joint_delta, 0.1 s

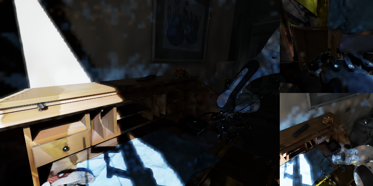R joints 17 7 -39 -150 18 156 52, 407 -177 262, 5 3 -100, 100 0 5, 34. Camera 170 671 722, 75 -63 -22, -65 -76 -1

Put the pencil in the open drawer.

R502539491538473473523501
